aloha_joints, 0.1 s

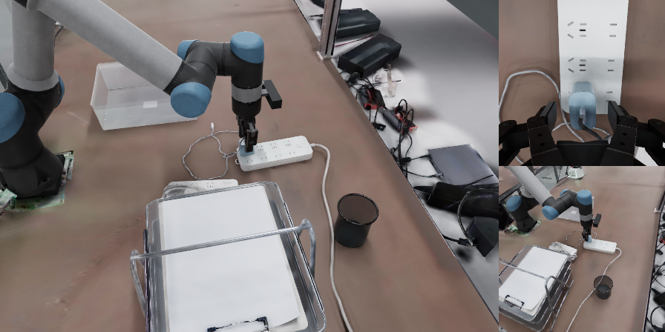R joints -195 -67 106 -128 -90 -21, 583 -19 75, -2 1 -100, 9 -100 -1, 55. Camera 453 -783 776, 13 68 -72, 98 -18 0
[-3.407, -1.164, 1.847, -2.235, -1.569, -0.360, 0.64]

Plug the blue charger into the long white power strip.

[-3.407, -1.224, 1.805, -2.140, -1.570, -0.359, 0.65]
